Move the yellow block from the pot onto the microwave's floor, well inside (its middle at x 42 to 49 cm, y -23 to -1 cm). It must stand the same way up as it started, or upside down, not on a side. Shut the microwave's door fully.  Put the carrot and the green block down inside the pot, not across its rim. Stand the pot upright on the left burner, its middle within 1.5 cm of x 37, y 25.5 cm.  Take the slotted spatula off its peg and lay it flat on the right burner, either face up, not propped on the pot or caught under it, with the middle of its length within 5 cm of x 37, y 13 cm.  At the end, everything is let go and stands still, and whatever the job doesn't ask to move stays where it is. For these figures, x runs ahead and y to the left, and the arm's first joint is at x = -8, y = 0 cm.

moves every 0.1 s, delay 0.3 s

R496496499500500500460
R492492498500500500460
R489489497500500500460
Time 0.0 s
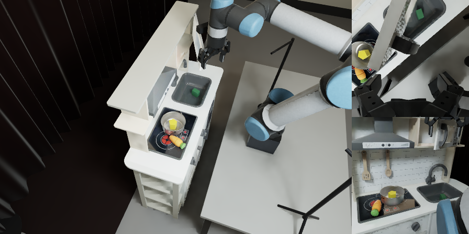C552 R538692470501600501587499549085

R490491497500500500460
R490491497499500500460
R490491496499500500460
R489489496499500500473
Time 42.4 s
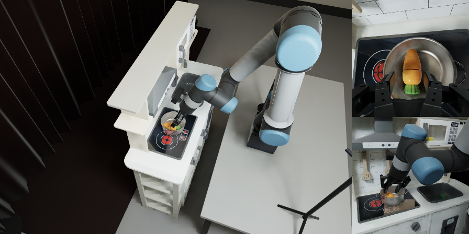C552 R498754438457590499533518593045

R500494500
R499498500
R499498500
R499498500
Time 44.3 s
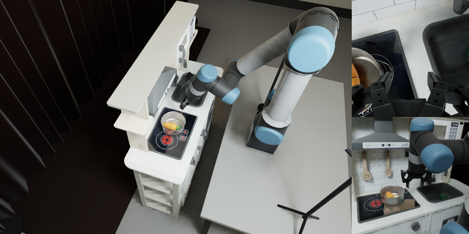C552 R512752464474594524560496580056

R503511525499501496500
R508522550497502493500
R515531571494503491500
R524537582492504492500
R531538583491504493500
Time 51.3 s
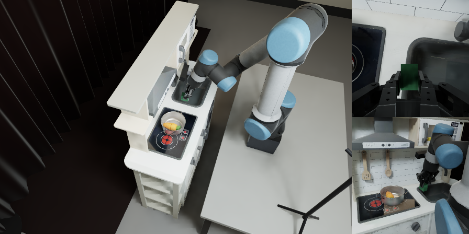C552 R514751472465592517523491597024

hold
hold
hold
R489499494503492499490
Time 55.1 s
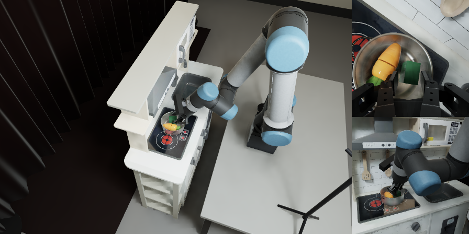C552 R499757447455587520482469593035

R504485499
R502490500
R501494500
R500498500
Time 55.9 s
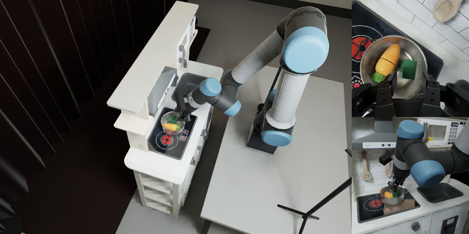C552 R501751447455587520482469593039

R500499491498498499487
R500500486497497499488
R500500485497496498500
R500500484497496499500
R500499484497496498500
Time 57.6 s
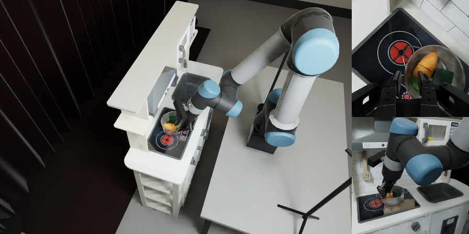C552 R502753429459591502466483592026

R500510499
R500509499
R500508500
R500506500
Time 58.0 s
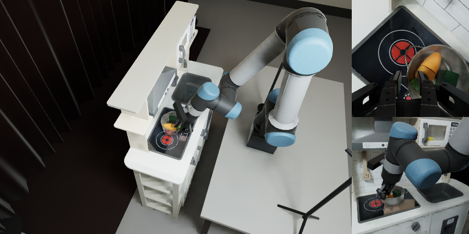C552 R501755429459591502466483592026

R501505500
R501504500500500500474
R501502500500500500474
R500501500500500500476
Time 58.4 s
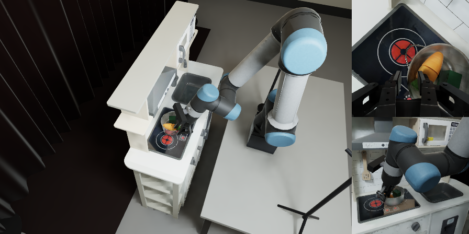C552 R501758429459591502466482592026

R500500500500500500491
R500500500500500500494
R500499500500500500494
R500499500500500500494
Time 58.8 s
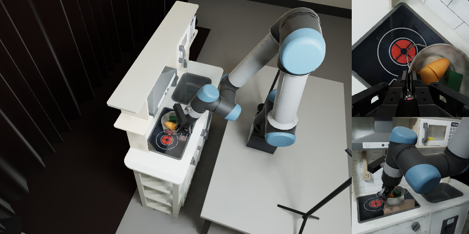C552 R501758429459591502466482592006

hold
R500495500
R500491500
R499486500
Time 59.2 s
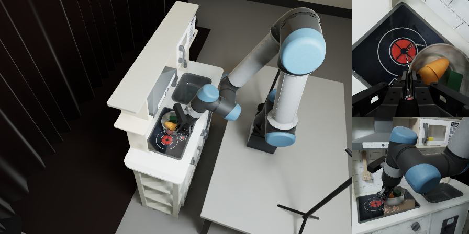C552 R502758429459591502466482592006

R499484500
R498488500
R499494500
R498499500
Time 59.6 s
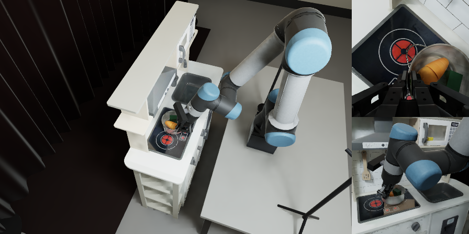C552 R502755429459591502465483592006

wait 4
R498499496
R496499492
R495500488
R495501487
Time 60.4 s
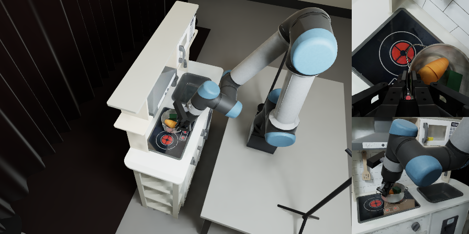C552 R501753428459591502466482592006

R495502486501500500494
R494501486
R494502486
R494501486501500500494
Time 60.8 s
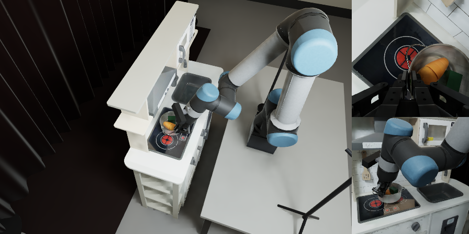C552 R499753424459591502466482592006

R495502486
R495501486
R495502487
R495502486501500500494
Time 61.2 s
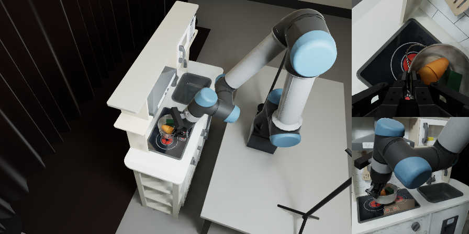C552 R498753419458591503466481592006

R495502486
R494501486
R494503487
R495504487501500500494
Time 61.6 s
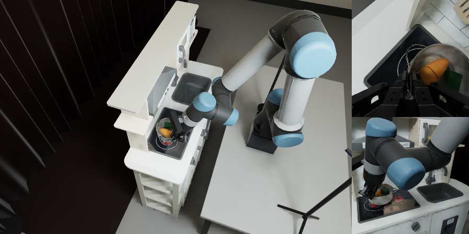C552 R495753414458591504466480592006

R496508489
R497510492
R498511495
R499509497
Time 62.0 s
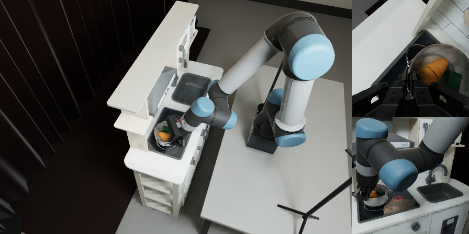C552 R494754410458591505466479592006

R500506499
R500504500
R500503500500500500520
R500503500500500500520
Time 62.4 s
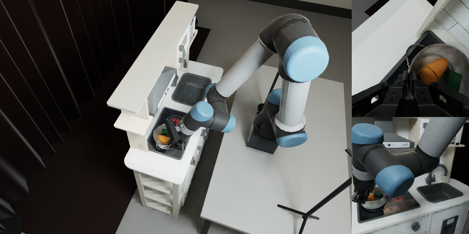C552 R493757408458591505466479591006

R501503500500500500520
R501502500500500499508
R501502500
R501502500
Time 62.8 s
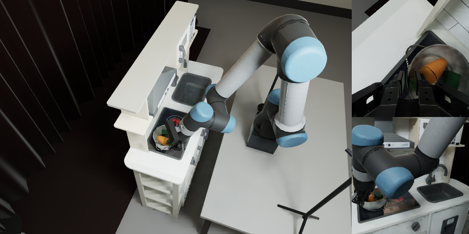C552 R493758408457590505466479591022

R501497500
R501492500
R501486500
R501484500
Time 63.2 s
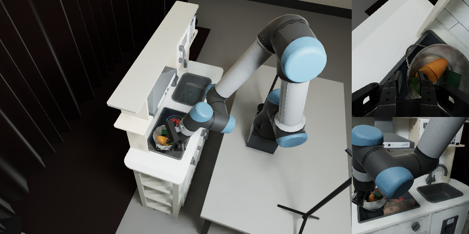C552 R493758408458591505466479591026

R502483499501500503500
R504484498502500505500
R507485497502500507514
R508485497502500507514
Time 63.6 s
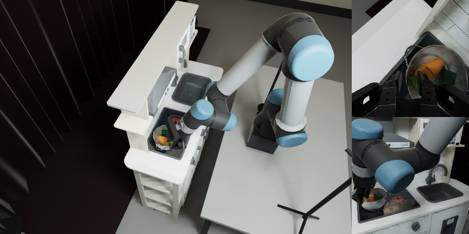C552 R493753408458590505466479591026

R509485497502500507513
R509485497503500507500
R506491498502500504500
R503496499
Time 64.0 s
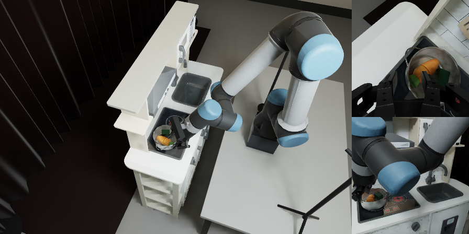C552 R496748407450586508468473591040

hold
hold
hold
hold
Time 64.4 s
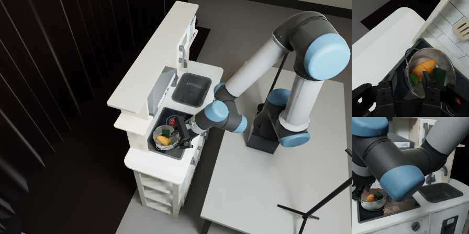C552 R497746406447584509469470590040

hold
R498499501500501501500
R491497503499504504500
R482495506498507509500
R473492509497510513500
R468490512496512516500
R465488515494514518500
R465487517492515520500
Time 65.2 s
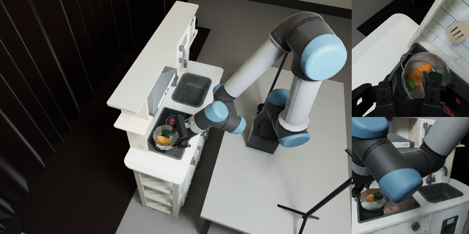C552 R492744408440579512478470593040

R467486519491516522500
R471486519491516523500
R476487519491515522500
R482489519491514521500
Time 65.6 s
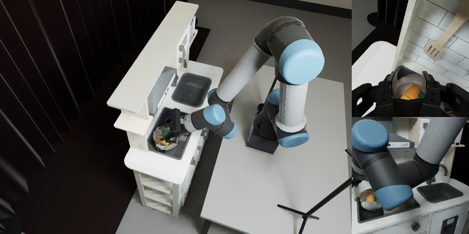C552 R480738413425563518503476597040

R487491518491512519500
R492493515492510517500
R495495512493507512500
R497498508496504508500
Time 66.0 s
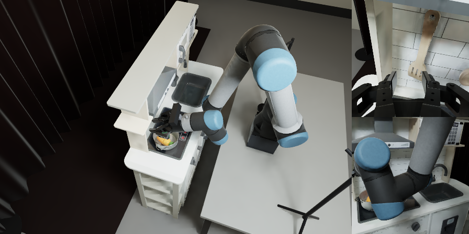C552 R473733420414543526525491596040

R498501505498502503500
R499502502
R499502501
hold
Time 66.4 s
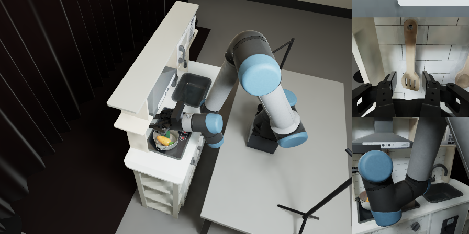C552 R472731423411534529531500595040

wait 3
R497501502502500505500
R494500503504500510500
R491500504505500513500
R490500504504500512500
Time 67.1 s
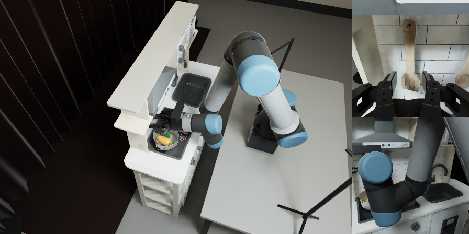C552 R471732423410533530532501595040

R492500503503500509500
R492501503502500505500
R493501503
R492501503501500502500
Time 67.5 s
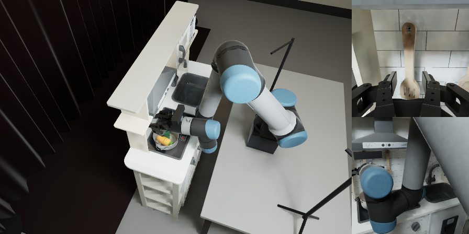C552 R468731424406517531532501595040

R495501502
R495501501
R496501502
R495501502
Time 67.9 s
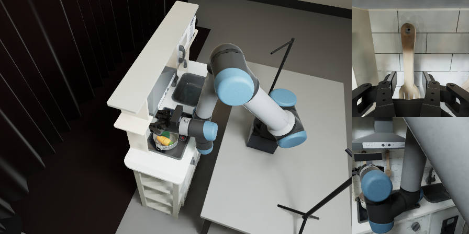C552 R465731425406514531532501595040

R497501501
R497501500
R497501500
R498501500500500499460
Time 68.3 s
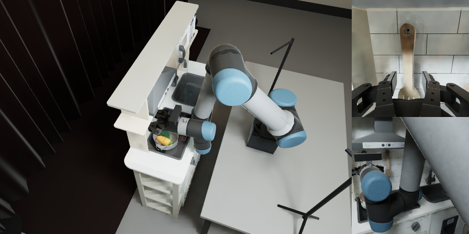C552 R464731426406513532532501595040

R499500500500500499460
R500500500500500500462
R500498500500500500478
R500498500500500500484
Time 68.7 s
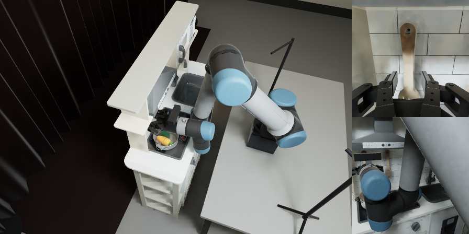C552 R463732426406514532532500595022

R500498500500500500484
R501498499500500501484
R502498499
R503499499
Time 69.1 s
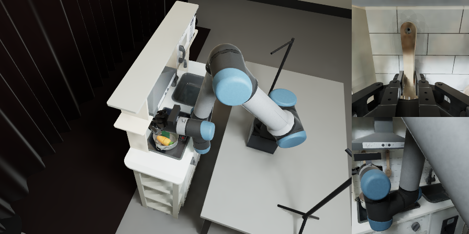C552 R463732426406514532532500595016

R503500499
R503499499
R503499498
R503499498
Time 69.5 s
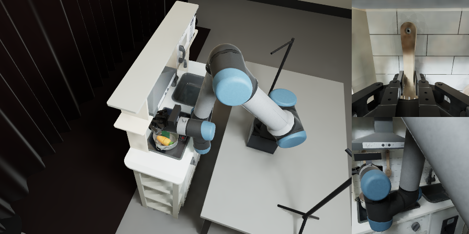C552 R464731426406514532532501595016

R503499498
R503499498
R503499498
R503498498
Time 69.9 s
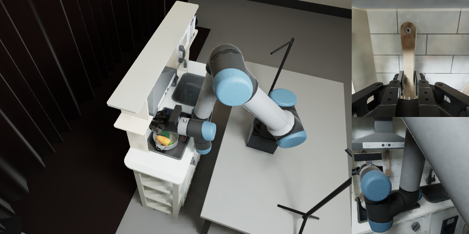C552 R465731426406514532532501595016

R504498498
R503498498
R502498498
R501498499
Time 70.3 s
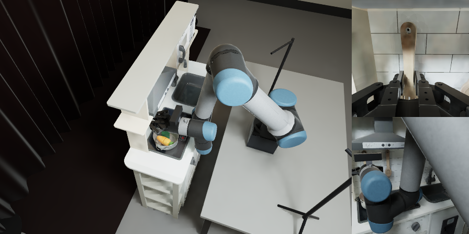C552 R466731425406514532532500595016

R501498499
hold
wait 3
R504500499500499499490
R509501498500499498490
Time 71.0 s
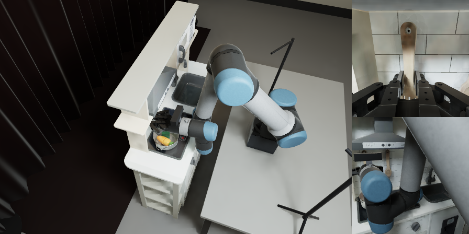C552 R466731425406514532532501595016

R513502499498499492490
R514503501496498487490
R514503505495497481490
R512504507494497480490
R512504508494498479490
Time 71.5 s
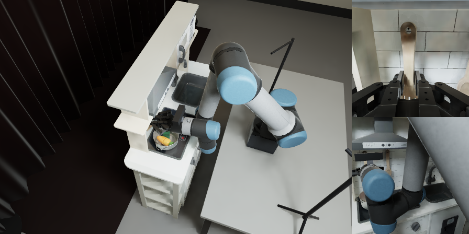C552 R470732425407523530531500595016

R512505508494498480490
R513505509495498482490
R512505510496498484490
R512506510496499487490
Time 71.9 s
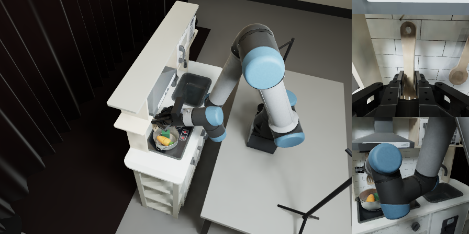C552 R475733427416548524527500596016

R512506510497499488490
R512507510497500490490
R512506511498500491490
R512506511498501493490
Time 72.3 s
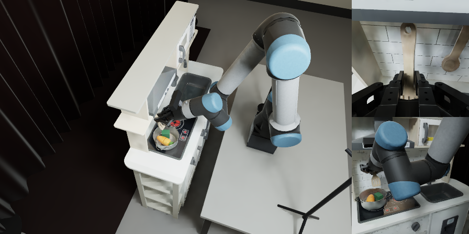C552 R479735430424562520525500597016

R512506510498501493490
R512506510498501494490
R512507510499501494490
R513507511499501494490
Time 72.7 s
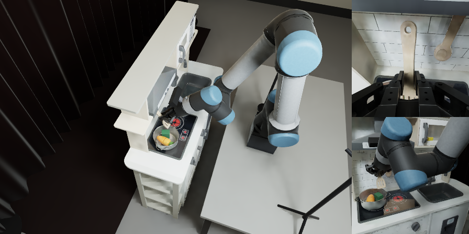C552 R484737433432571518526501597016

R513507511499501494490
R513506511498501494490
R511506510499500495490
R511506510499500495490
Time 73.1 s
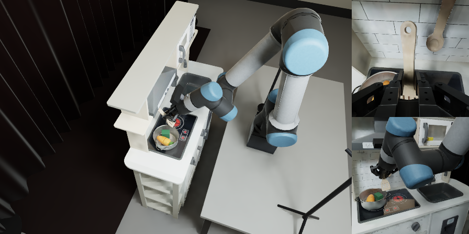C552 R488739437438576517527500596016

R512507510499501495490
R512507510498501494490
R512508510498501494490
R511508510498501494490
